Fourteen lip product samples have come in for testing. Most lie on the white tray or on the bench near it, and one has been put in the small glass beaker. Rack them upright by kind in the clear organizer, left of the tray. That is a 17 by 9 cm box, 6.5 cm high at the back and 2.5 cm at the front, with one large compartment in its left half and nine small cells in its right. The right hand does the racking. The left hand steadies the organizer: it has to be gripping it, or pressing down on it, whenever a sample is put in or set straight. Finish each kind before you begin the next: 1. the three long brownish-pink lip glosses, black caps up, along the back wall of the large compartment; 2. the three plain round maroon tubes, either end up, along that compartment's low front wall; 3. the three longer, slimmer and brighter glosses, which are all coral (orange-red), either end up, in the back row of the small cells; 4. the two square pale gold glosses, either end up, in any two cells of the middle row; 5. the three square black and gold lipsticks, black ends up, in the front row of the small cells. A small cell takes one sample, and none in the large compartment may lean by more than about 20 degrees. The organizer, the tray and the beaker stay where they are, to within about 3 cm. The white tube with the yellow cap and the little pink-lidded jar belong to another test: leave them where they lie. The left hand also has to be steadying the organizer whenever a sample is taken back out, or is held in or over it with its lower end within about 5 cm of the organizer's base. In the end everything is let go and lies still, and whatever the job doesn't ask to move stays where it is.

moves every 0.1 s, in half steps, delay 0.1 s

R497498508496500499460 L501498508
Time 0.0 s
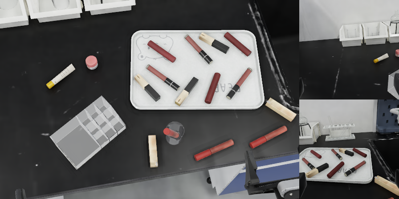C566 R567699313484510598599500516098 L419696287480506598598506520098

R495496515492498499460 L499496516498502502500
R485500532483494493460 L507500534492508511500
R476494547475492490466 L512502547489512518500
R458494566466484482479 L526516563483524530500
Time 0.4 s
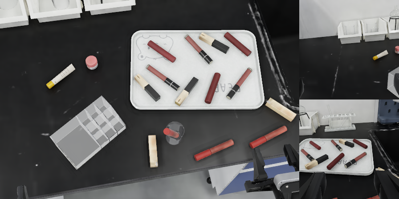C566 R566703315483522596598500518045 L419697290481510598598509518098

R445494584462478475493 L538530573478532537500
R426504601459470469500 L552540578478544535500
R414514611457466466500 L558544579479550531500
R403522618461462467500 L566540580483560517500
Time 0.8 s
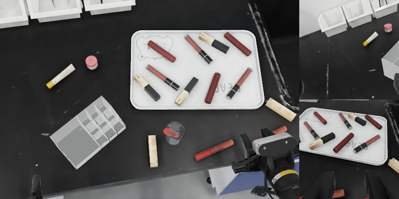C566 R557708326477551583595494531031 L425706301495525597595530497098

R397530619464460472500 L570538581485566506500
R393534616469458479500 L570534577491568492500
R390534613474456485500 L567534572495568483500
R386522613483456493500 L556520562501558480500
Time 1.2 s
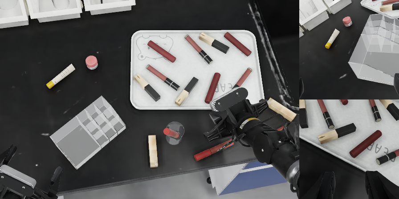C566 R541718345472574561584488553031 L436716313530539587585530457098

R382516610488454498500 L546508554505550481500
R390500597495458505500 L532496542508536487500
R401484583500462510500 L521488532510524491500
R421464558504470511500 L509482520509510493500
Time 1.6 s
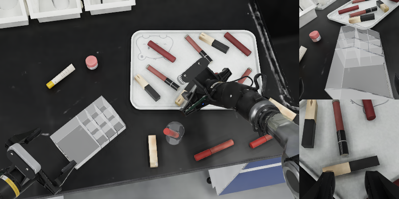C566 R525728364463581546570491571031 L444721321558536573571522433098

R436450540506478511500 L502478511509502495500
R457442517506484511500 L499476508509498497500
R469438503506490511500 L497476508507496497500
R476438496504492511500 L495476507506496499500
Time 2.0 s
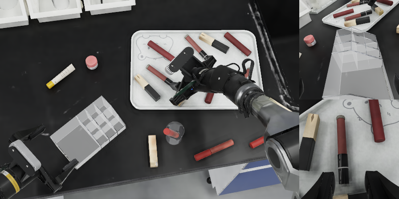C566 R519731371459580543564491577031 L445721322562534571568521430098

R479436494504492511500 L495476507507494497500
R479434494504492511500 L495478505506496499500
R479434492506494511500 L497484504506496499500
R483440495506496511500 L497490504
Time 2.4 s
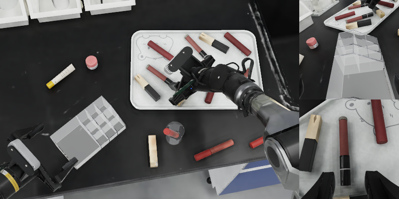C566 R518730371458580542563492578031 L445719323561533572569522431098

R488452498505496507500 L498496502
R494472499
R498490498
hold
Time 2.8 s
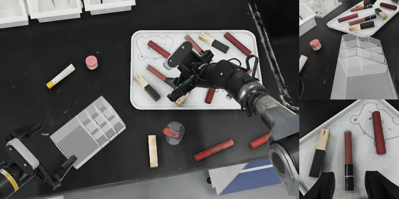C566 R516723371453577543561493579031 L444718324560531573570523432098

hold
hold
hold
hold
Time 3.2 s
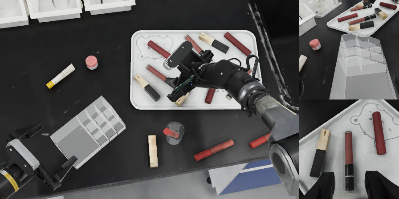C566 R516723371453578543561493579031 L445718323560531573570523432098

R504516501498502500500 L508508503496504499500
R508530503494502497500 L513516504492506497500
R508558503488504496500 L515526509488508496500
R510586504483504493500 L516534513487510496500
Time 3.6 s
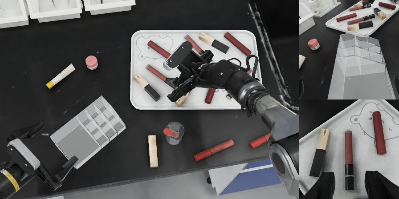C566 R516724371454578542561493579031 L445719323561532572570521431098

R507590505483504493500 L519542507485510495500
R507580507487504494500 L521548497483508495500
R505562505491502494500 L518548491483508495500
R504552503490500496500 L516544489482506497500
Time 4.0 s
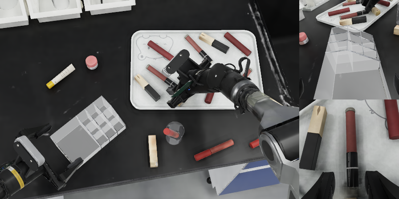C566 R517737370457583535561498579031 L448725324565535567568513427098

R504534503494500497500 L512544492482504497500
R503520505 L509546493482504497500
R502514502 L502546498484504497500
R502514502 L497542504488502498500
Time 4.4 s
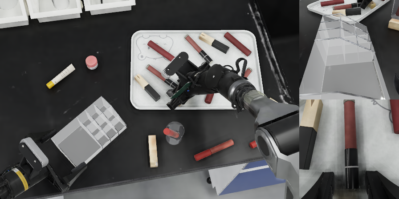C566 R517740370458585533561499579031 L450732323567538563567505426098

R504514501498500500477 L497534506490502500500
R502514500498500500477 L497528506492502501500
R504514501498500500489 L497518506
R504512499498502500495 L497514504
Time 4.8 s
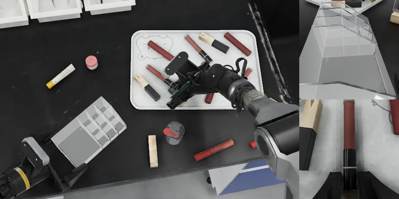C566 R517740370458584533561499579014 L449736323568540562567500426098

R504512499498502500495 L498510502
R502510498498502498495 L498508500
R502492500502502500490 L498508500
R502470502506502503490 L498508500
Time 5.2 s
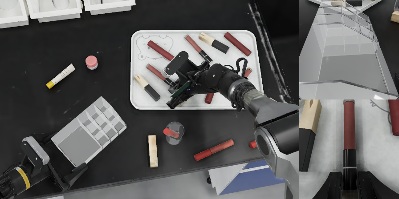C566 R517740371458584534561499579014 L449737324568540561567500426098

R502472502 L498508500500502502487
R502476502 L500506498500502502487
R500476500 L502504498500502502493
R500476500 L502504498500502502493
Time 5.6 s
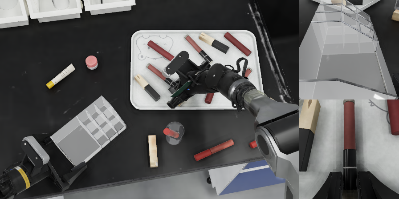C566 R517740371458584534562499579013 L449737324568541561567499426093

R500476500 L500504498500502502493
R500476500
R498478502
R497482504
R497488504
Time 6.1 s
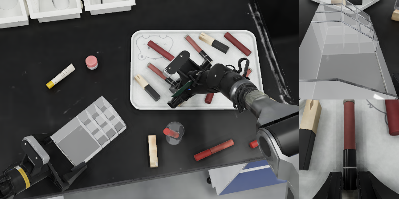C566 R517738371457584535562499579013 L449737324568541561567499426093

R498494502
hold
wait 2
R496484497500502502490 L498506498
R495470495497506506490 L499510496495500503490
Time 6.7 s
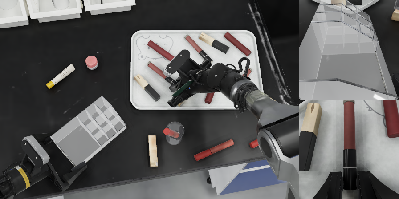C566 R517737371457583536562498579013 L449737324568541561567499426093

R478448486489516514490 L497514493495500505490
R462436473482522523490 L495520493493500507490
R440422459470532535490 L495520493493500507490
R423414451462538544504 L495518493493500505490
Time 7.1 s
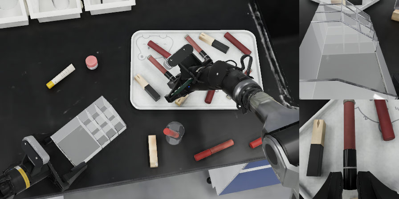C566 R515729369454581536570508571013 L449737324568541561567499426093

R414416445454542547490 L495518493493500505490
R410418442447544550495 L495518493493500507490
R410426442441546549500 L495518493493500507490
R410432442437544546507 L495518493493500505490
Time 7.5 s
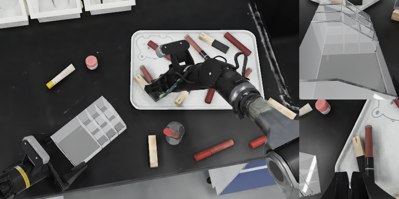C566 R502715361444577531580540546003 L449737324568541561567499425093

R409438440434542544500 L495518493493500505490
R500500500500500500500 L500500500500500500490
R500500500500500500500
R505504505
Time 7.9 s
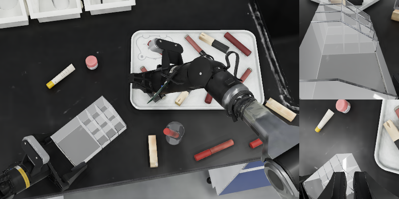C566 R493708356437574525578559522006 L449737324568541561567499425093

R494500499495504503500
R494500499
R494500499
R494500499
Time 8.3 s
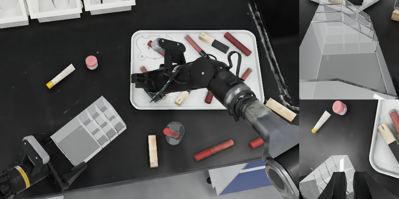C566 R494709357438574526578558522006 L449737324568541561567499425093

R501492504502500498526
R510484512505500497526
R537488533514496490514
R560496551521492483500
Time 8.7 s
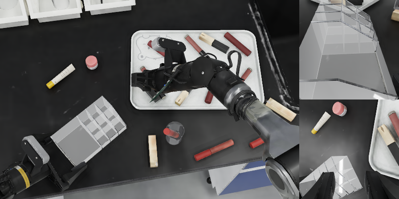C566 R495708357438574527579557523031 L449737324568541561567499425093

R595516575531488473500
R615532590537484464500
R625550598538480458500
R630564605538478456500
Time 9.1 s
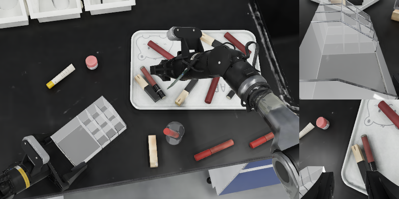C566 R509709368446577535583542536032 L449737324568541561567499425093

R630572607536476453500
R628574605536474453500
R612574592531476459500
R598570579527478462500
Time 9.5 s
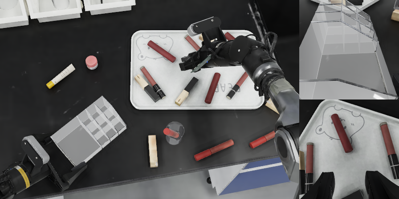C566 R529720384458580543583515554032 L449737324568541561567499425093

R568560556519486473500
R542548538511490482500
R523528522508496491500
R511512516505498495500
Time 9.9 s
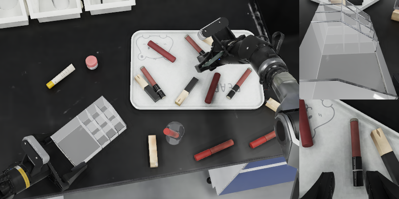C566 R539730391465582546579499562032 L449737324568541561567499425093

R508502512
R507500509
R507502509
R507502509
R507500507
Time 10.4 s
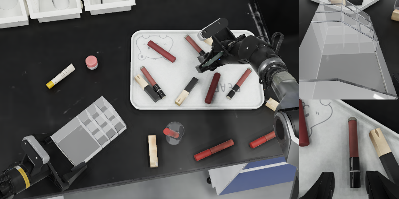C566 R540731392465581546578498562032 L449737324568541561567499425093

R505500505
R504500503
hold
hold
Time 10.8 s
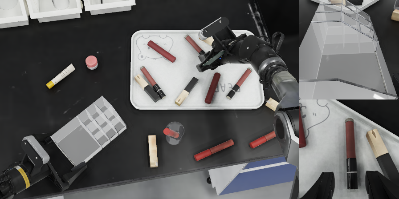C566 R540731393466581547579497562032 L449737324568541561567499425093

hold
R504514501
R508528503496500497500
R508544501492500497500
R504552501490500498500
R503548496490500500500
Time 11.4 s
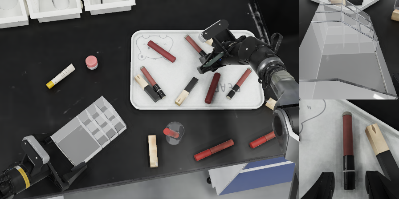C566 R541736393467583546578497562032 L449737324568541561567499425093

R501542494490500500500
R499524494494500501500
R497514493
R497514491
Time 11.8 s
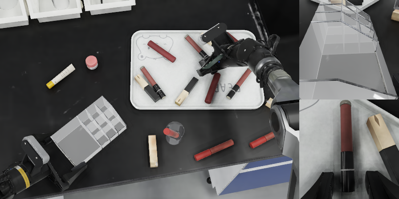C566 R542740393467584543578498563032 L449737324568541561567499425093

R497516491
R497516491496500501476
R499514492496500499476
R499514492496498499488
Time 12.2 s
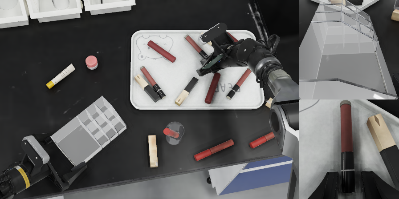C566 R542740393467584543578499562017 L449737324568541561567499425093

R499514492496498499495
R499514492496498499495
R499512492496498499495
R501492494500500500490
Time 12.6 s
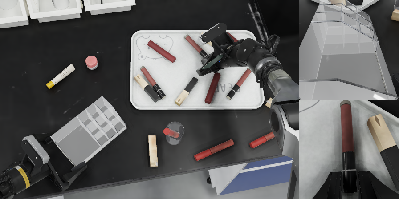C566 R542740393467584543578499562014 L449737324568541561567499425093

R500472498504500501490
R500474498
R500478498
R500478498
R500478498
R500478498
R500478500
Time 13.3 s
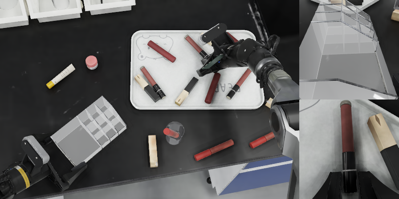C566 R542740393467584543578499562014 L449737324568541561567499425093

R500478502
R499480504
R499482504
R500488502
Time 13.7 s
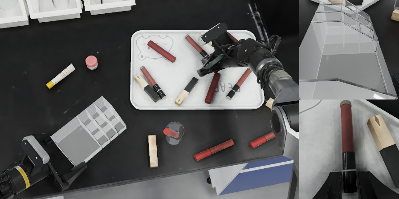C566 R542739393467584544578498563014 L449737324568541561567499425093

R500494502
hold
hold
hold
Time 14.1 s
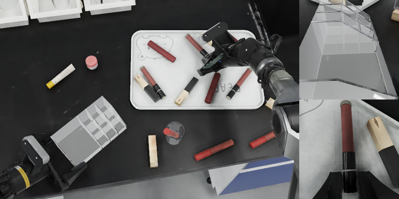C566 R542738393467583544578498563014 L449737324568541561567499425093

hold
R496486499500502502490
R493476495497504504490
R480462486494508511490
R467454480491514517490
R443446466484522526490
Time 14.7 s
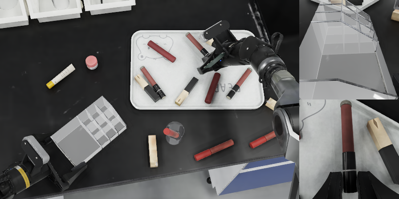C566 R541734392466583543580502560014 L449737324568541561567499425093

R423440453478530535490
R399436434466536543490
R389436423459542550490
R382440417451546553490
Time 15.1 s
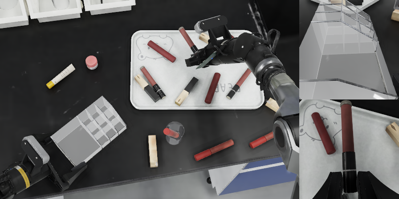C566 R530723385459582541587522543014 L449737324568541561567499425093

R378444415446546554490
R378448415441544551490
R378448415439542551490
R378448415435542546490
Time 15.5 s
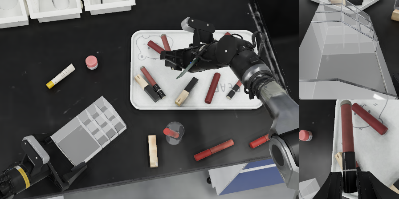C566 R511712372447579530584553509014 L449737324568541561567499425093

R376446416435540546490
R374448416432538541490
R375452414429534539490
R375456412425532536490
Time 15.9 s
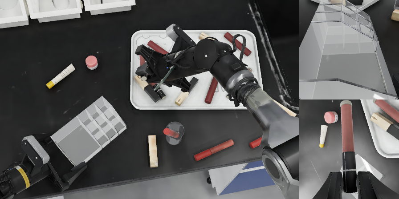C566 R493703359436575518569566469014 L449737324568541561567499425093

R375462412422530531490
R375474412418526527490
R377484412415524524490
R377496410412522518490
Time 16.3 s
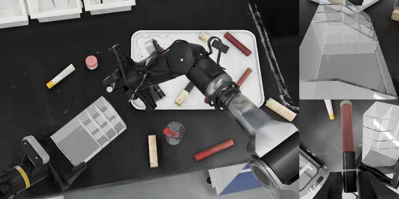C566 R474694346427568503550556434014 L449737324568541561567499425093

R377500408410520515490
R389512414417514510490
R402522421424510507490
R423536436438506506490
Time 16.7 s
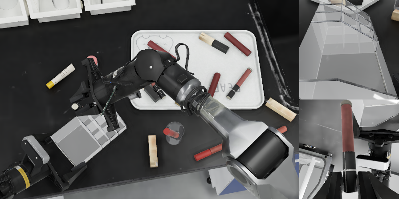C566 R456694334422561486537525411014 L449737324568541561567499425093

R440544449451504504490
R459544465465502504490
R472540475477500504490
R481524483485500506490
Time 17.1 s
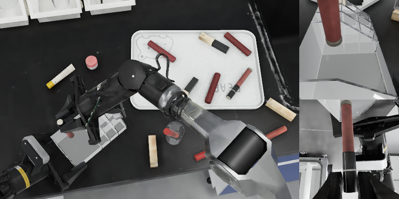C566 R448701328422558475534505406014 L449737324568541561567499425093

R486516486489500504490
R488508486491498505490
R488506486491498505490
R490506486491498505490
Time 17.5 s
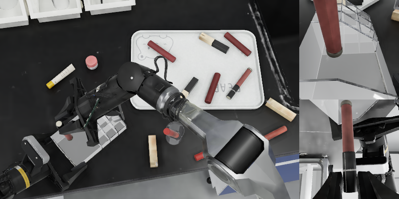C566 R448703328422557475533504406014 L449737324568541561567499425093

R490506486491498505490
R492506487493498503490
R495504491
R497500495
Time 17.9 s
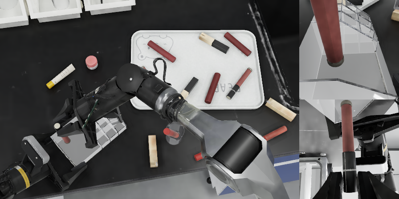C566 R447704327421555473533502406013 L449737324568541561567499425093

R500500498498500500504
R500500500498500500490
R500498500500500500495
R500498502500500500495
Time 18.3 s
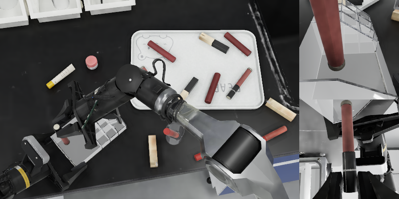C566 R446704326421555473533501406013 L449737324568541561567499425093

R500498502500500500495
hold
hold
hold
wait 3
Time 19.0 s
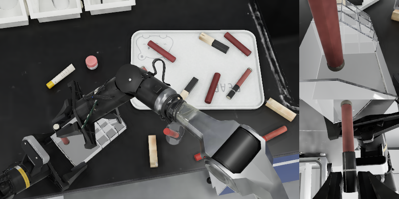C566 R446704326421555473533501406014 L449737324568541561567499425093

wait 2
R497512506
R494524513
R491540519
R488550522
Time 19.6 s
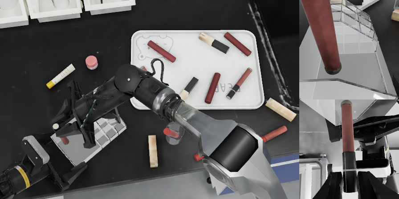C566 R445706327421555473533500406014 L449737324568541561567499425093

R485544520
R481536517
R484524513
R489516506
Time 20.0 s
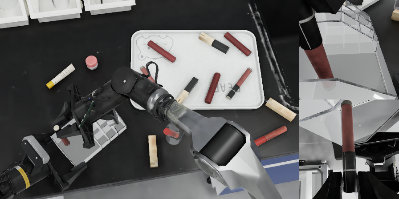C566 R443715330422556472534499406014 L449737324568541561567500425093

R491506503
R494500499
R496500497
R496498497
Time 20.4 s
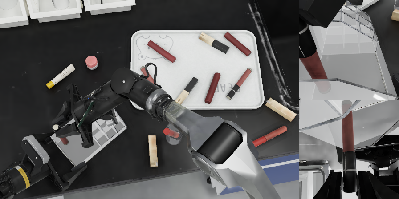C566 R443716331421555472533500406014 L449737324568541561567499425093

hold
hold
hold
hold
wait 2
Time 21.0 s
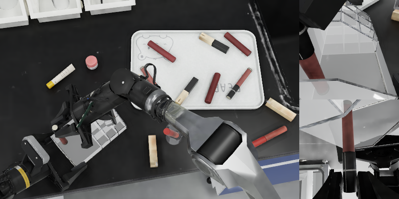C566 R442716330421555473533501406014 L449737324568541561567500425093

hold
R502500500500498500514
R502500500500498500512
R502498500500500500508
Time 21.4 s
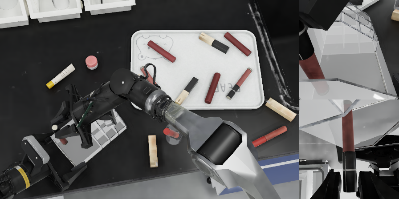C566 R442716330421555473533501406021 L449737324568541561567500425093

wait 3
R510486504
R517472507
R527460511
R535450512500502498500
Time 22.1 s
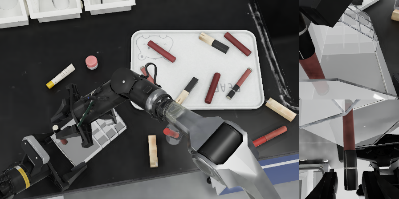C566 R443715331421554473533501406025 L449737324568541561567500425093

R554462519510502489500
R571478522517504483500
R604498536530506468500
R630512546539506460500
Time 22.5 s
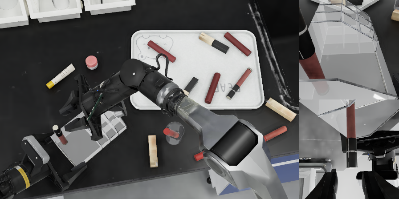C566 R451709334423560477532505406025 L449737324568541561567500425093

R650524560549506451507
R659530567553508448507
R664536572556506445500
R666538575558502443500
